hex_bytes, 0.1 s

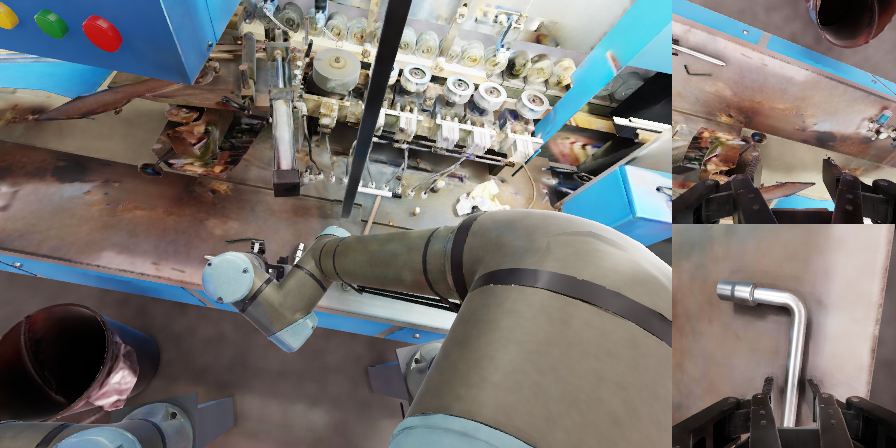R -118 748 243, 0 93 36, -6 36 -93, 33. L -437 350 200, -10 87 49, -98 0 -19, 59. Camera 768, 9 89 45, 99 -10 0

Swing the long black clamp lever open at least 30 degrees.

8008008008008008009D2800800800800800800519
